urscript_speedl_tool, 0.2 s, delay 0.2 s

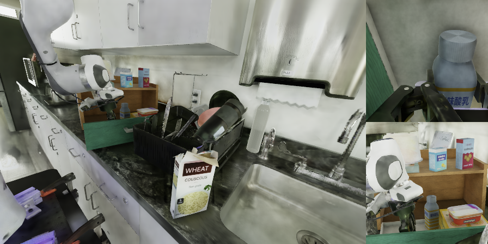R -314 307 685, 19 98 10, -44 0 90, 48. Camera 352, 3 32 95, 100 -9 0

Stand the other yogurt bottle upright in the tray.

speedl(in_tool([-0.010, -0.008, -0.066, 0.03, 0.01, -0.01]), a=5)
rq_move(236)
